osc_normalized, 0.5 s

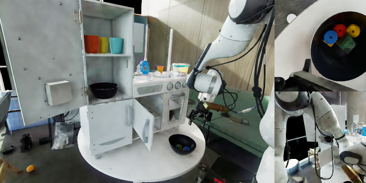R 368 -293 195, 10 18 -98, 53 82 20, 88. Camera 55 485 629, 71 -64 -29, -67 -75 3

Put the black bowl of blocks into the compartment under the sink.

[-0.031, -0.123, -0.274, 0.004, -0.004, -0.066, -1.00]
